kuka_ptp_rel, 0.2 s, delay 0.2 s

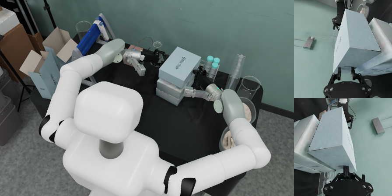R joints 77 42 -109 -68 6 -24 -13, 628 -96 196, 64 74 -19, 31 -2 95, 0. L joints -74 24 111 -32 -8 -55 11, 649 71 190, 43 -88 -19, -32 5 -95, 31. Camera -250 -233 1255, 50 23 -83, 42 -91 0

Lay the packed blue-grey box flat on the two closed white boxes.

R: PTP_REL {A1 -0.83, A2 -0.52, A3 -0.11, A4 0.89, A5 -1.06, A6 -0.31, A7 -1.49}
L: PTP_REL {A1 0.40, A2 -0.04, A3 0.08, A4 0.24, A5 0.48, A6 -0.08, A7 0.61}
